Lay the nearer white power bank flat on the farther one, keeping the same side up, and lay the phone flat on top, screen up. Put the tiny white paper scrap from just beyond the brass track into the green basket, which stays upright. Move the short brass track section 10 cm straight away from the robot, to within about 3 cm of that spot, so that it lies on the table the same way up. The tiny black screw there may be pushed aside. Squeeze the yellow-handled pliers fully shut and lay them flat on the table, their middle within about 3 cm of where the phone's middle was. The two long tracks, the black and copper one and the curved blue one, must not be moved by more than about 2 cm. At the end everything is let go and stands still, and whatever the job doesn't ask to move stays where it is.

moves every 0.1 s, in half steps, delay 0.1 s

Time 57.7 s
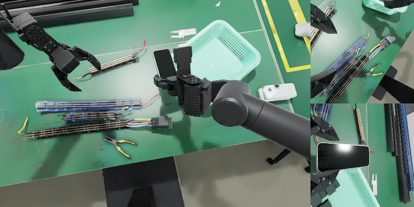C578 R525657318487580558599513504078e592577228 L439649300529592474433500426096e382571244

R699540546495570497490e509496480
R715540511493570493490e509496480
R785538486493598493490e510496478
R733526485497574491490e509496480
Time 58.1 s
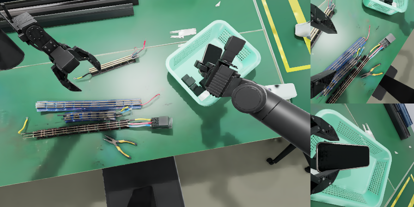C578 R583666323530582549578508438078e594576223 L439649300529592474433500426096e382571244

R715522448495568489490e509496480
R745514413495586489490e508498481
R697504428496564488490e508496481
R659500415498554489490e507496483
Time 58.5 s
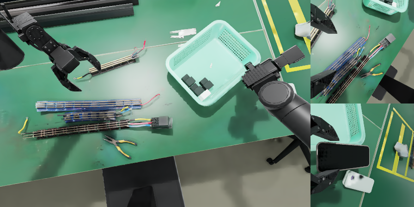C578 R620667311552581528545502411078e595576219 L439649300529592474433500426096e382571244

R658496399500560490490e505498486
R669490383497562486490e505496482
R596494423497538491490e504500491
R534500472498514496490e501502498
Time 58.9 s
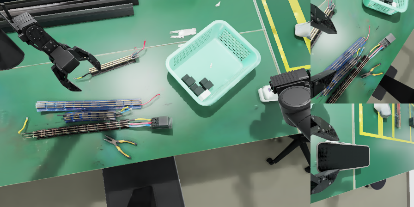C578 R646666294563577507511501401078e596575217 L439649300529592474433500426096e382571244

R507502493
hold
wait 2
R500516510
R498530521
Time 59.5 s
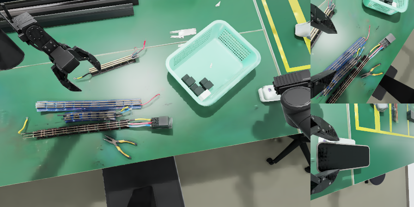C578 R646668294564577506509500400078e595577220 L439649300529592474433500426096e382571244

R496548531
R497554532
R500538522
R500530517
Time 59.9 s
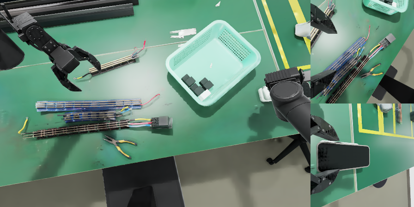C578 R645676300563577506510500400078e592581226 L439649300529592474433500426096e382571244

R503532517
R499534516
R499528512
R501516506
